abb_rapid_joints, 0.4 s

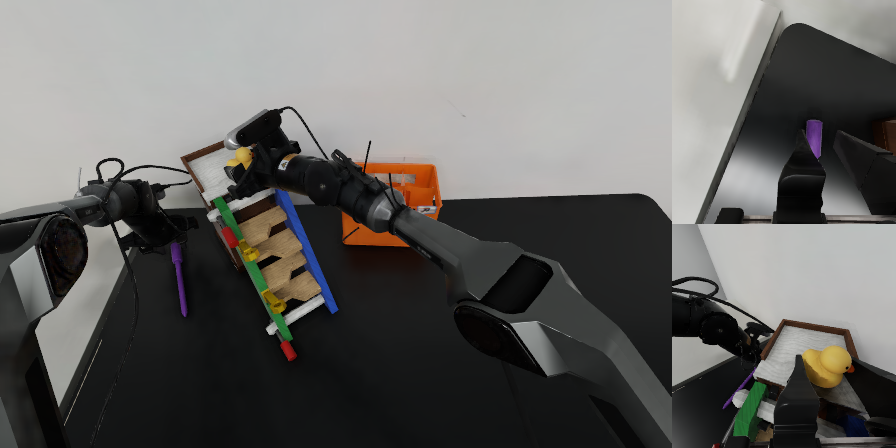R joints 44 148 -139 27 15 -30, 508 214 238, 58 75 -32, 79 -61 -1, 46. L joints 12 132 -91 5 34 -17, 494 412 36, 29 11 -95, 35 -94 0, 38. Camera 27 36 628, 65 3 -76, -1 -100 -4
T_ROB_R: MoveAbsJ [44.2,147.8,-139.4,26.9,15.4,-30.0], vmax, fine, tool0;
T_ROB_R: g_MoveTo 46.5;
T_ROB_L: MoveAbsJ [12.2,132.4,-91.0,5.4,34.3,-16.7], vmax, fine, tool0;
T_ROB_L: g_MoveTo 37.6;

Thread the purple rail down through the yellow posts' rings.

T_ROB_R: MoveAbsJ [44.2,147.5,-137.7,30.7,13.4,-34.2], vmax, fine, tool0;
T_ROB_R: g_MoveTo 42.2;
T_ROB_L: MoveAbsJ [12.1,134.7,-92.2,5.8,33.1,-17.4], vmax, fine, tool0;
T_ROB_L: g_MoveTo 37.8;
